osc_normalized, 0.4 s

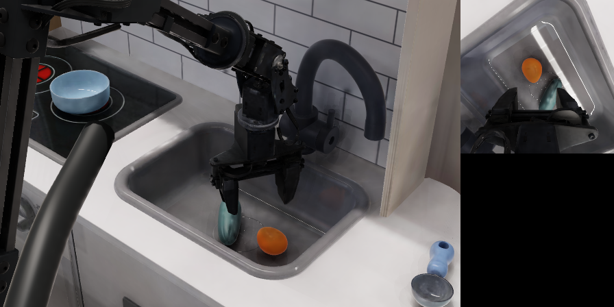R 336 34 59, 0 0 -100, -86 51 0, 52. Camera -147 -350 548, 62 54 -58, 66 -75 0

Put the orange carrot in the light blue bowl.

[-0.014, -0.083, -0.013, -0.001, 0.011, 0.099, -0.89]
